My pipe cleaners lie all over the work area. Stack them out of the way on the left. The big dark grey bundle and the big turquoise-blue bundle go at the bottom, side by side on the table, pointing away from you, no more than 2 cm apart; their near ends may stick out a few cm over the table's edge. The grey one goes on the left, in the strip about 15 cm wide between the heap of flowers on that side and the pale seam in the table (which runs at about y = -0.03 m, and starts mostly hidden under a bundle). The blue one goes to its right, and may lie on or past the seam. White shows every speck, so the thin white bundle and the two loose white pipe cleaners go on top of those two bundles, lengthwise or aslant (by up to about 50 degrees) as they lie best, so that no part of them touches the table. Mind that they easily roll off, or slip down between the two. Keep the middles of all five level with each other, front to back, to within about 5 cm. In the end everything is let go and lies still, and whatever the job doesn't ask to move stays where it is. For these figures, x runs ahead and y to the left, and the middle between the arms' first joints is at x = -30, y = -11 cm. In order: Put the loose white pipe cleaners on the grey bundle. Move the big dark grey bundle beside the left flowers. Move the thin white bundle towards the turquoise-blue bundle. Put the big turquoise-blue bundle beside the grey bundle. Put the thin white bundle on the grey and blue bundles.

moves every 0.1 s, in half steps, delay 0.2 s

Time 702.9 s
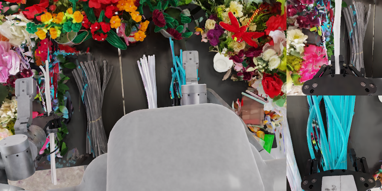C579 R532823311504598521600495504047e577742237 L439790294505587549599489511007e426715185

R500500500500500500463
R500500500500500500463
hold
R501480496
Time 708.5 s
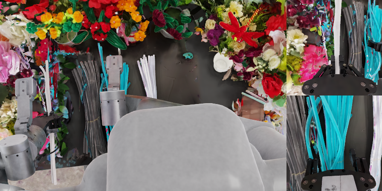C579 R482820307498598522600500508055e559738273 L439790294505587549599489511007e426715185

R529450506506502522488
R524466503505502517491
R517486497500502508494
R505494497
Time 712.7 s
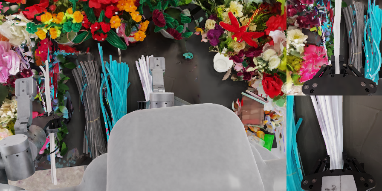C579 R505830310492597524600508502022e573743251 L439790294505587549599489511007e426715185

R502500502500500500480
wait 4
R500474498
R501446496
R493422493501500506490
R494412489500498508490
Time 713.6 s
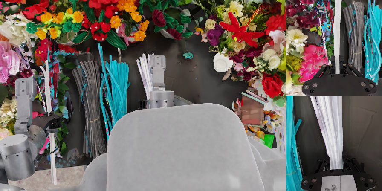C579 R506827310493597524600506503021e574743252 L439790294505587549599489511007e426715185

R495422485500498510490
R492434486500498512490
R496466489499498506490
R498488498
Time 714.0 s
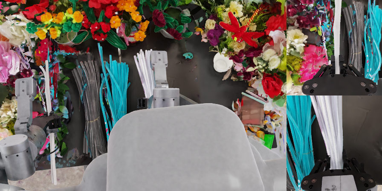C579 R504811308487596524599512504021e577743248 L439790294505587549599489511007e426715185

hold
hold
hold
R484498497499500504490e499500504
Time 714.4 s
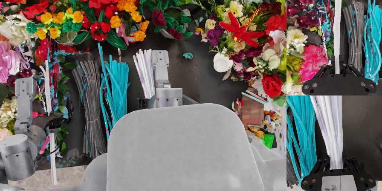C579 R504808308486596524599514505021e578743247 L439790294505587549599489511007e426715185

R446490494500500512490e493500525
R400480491500498520490e484500554
R374472486500498522490e475496579
R373474482500498520490e468490594
R389482483501496515490e467482600
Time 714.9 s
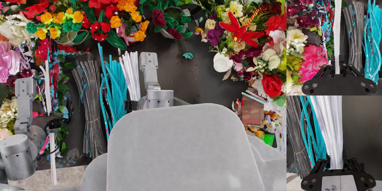C579 R491806305476595522597524503021e577742254 L439790294505587549599489511007e426715185

R419494489502498509490e468476596
R447502498e473472587
R473508505506502499490e479474567
R488506510507502497490e486482542
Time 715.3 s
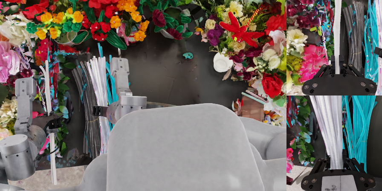C579 R471804300467592521594534502021e571739271 L439790294505587549599489511007e426715185

R495502505e492492519
hold
hold
hold
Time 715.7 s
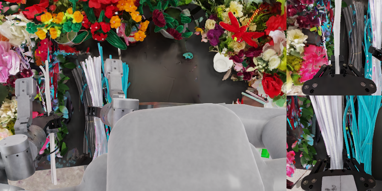C579 R468805301468592523595532502021e568736279 L439790294505587549599489511007e426715185

hold
R501510504503500493490
R500522508507502483490
R500530510509502475490
R498534512512502472490
R498528510510500481490
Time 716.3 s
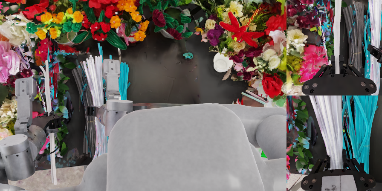C579 R469808302476593526597524502021e563736279 L439790294505587549599489511007e426715185

R497522504504500491490e469490510
R501524504e484492511
R499524506
R502516502
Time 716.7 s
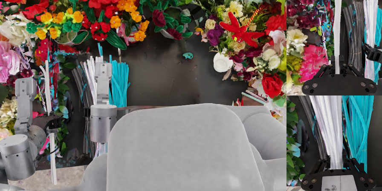C579 R469814303487594531599513502021e555735280 L439790294505587549599489511007e426715185

R502506500
hold
hold
hold
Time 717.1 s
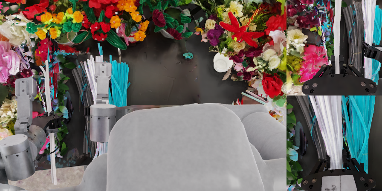C579 R469816304488594531599512502021e554734280 L439790294505587549599489511007e426715185

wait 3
R498500500500500500514
R494500499500500500507
R496480499500500502505
R500460498497498506500
R509452498495496515511
R515454499494494523511
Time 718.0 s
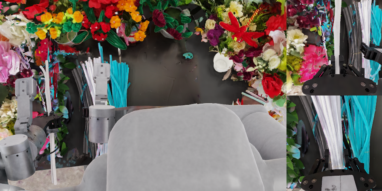C579 R468814303486594530599514503028e555734280 L439790294505587549599489511007e426715185

R519466497494494519514e570490526
R516472499497494516509e554486525
R509482504500496508505
R507494503
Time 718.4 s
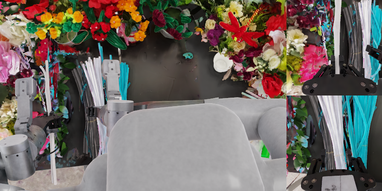C579 R470806302472593526596527506041e566734283 L439790294505587549599489511007e426715185

hold
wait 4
R496496497500500502500e503504494
R483486491499496508500e506512481
R470472486497494516500e510522459
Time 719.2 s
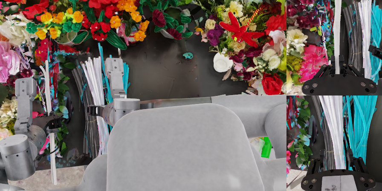C579 R470804302470592525595529507044e569733284 L439790294505587549599489511007e426715185

R466462485496494522500e514530438
R475456491497494524500e517534420
R493458503498496522500e520534404
R523466517501500516500e521530392
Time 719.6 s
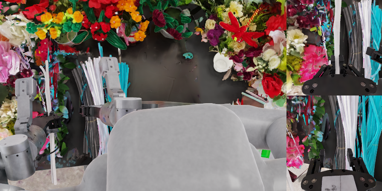C579 R465797301458588523591540512044e571737276 L439790294505587549599489511007e426715185

R556482527502504509500e522522384
R588504527502508500500e524512382
R616522524501508492500e524504384
R634536513501508484500e525494393
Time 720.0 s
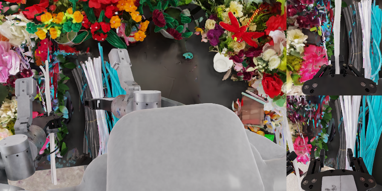C579 R471791305450583525587547515044e575742256 L439790294505587549599489511007e426715185

R640540502497508481500e523488403
R630540490496506481500e518484418
R608532488497504483500e514486438
R568522486496502487500e509490463
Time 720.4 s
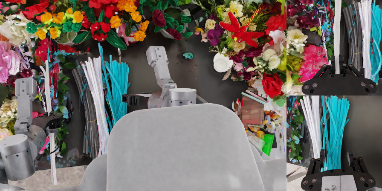C579 R496797309461587528592537513044e579742236 L439790294505587549599489511007e426715185

R528510491497502495500e503496484
R507502497
hold
hold
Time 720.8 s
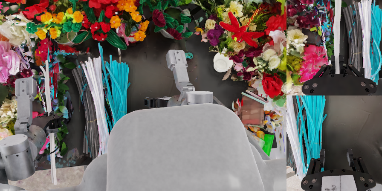C579 R508800307467590527594531511044e581740229 L439790294505587549599489511007e426715186

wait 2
L523512508499496496494
L544522515498494491494
L569540523494492487494
L576554529492490486494
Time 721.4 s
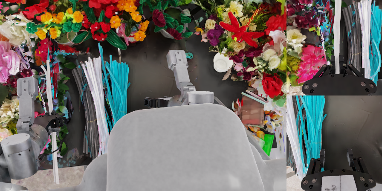C579 R508800307467590527594531510044e581740229 L441791295505587548598487513007e428717187

L574560530492492486494
L564562526494496489494e526542546
L545556521493496493494e511530539
L536550515495498495494
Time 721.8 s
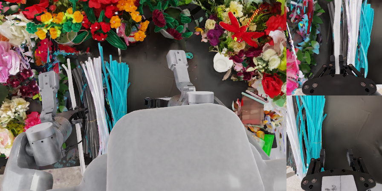C579 R508800307467590527594531510044e581740229 L455802300510589544596480519007e437727194

L519526510
L507510503
hold
hold
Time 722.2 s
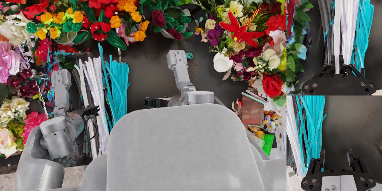C579 R508800307467590527594531510044e581740229 L460810302512590542595478521007e438731199

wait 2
L502516502
L502534502
L502538500
L502532500
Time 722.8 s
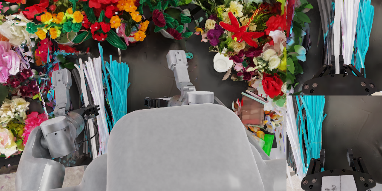C579 R508800307467590527594531510044e581740229 L460812303512590542595478521007e438732200

L504522501
L506518501
L504510501
hold
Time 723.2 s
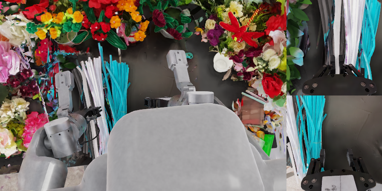C579 R508800307467590527594531510044e581740229 L461817303512590542595478521007e438732201

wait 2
L500502500
L500504500
L500504500500500500514
L498502500500500500505
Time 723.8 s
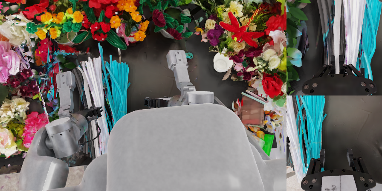C579 R508800307467590527594531510044e581740229 L461818303512590542595478521007e438733202

L496500499500500500509
L496500499
L494482499
L496462499
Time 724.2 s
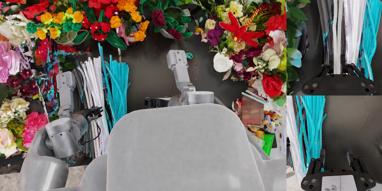C579 R508800307467590527594531510044e581740229 L461819303512590542595478521015e438733202

L491444494502502500508
L484438489504504503508
L465432481505506507517
L455426477505508507513
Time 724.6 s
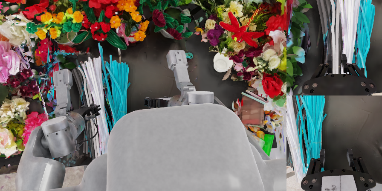C579 R508800307467590527594531510044e581740229 L460811302512590543596478520021e437731199

L439432476506508509518
L431440479508506512512
L439458480504506509511
L454470483503504507506e457456482
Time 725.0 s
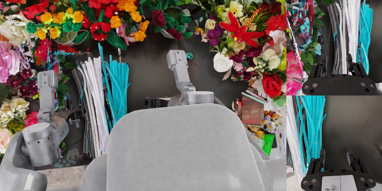C579 R508800307467590527594531510044e581740229 L450797299509588546598483514042e430724193

L476484489
L493494493
hold
hold
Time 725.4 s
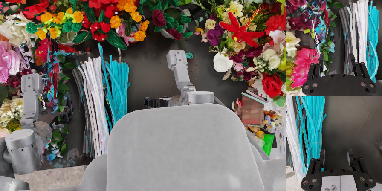C579 R508800307467590527594531510044e581740229 L442792297506587548598487512050e423717189

hold
hold
hold
hold
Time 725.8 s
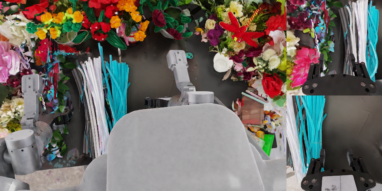C579 R508800307467590527594531510044e581740229 L443792296506588548598487512050e423717189

hold
hold
hold
hold
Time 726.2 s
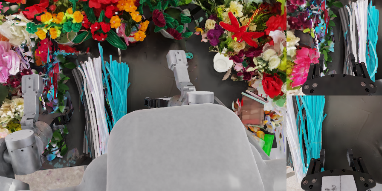C579 R508800307467590527594531510044e581740229 L443792296506588548598487512050e423716189

hold
hold
hold
hold
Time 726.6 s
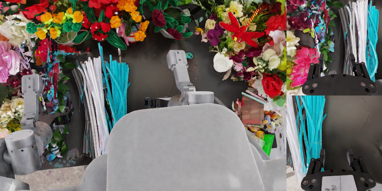C579 R508800307467590527594531510044e581740229 L443792296506588548598487512050e423716189

done
